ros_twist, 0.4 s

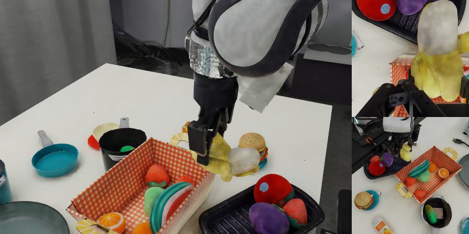R 443 -109 179, 2 -2 -100, 12 99 -2, 57. Camera 298 379 556, 35 -78 -52, -91 -40 0

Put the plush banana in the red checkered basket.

twist: {linear: {x: 0.134, y: -0.029, z: -0.025}, angular: {x: -0.01, y: -0.01, z: 0.45}}
gripper: {position: 0.017}
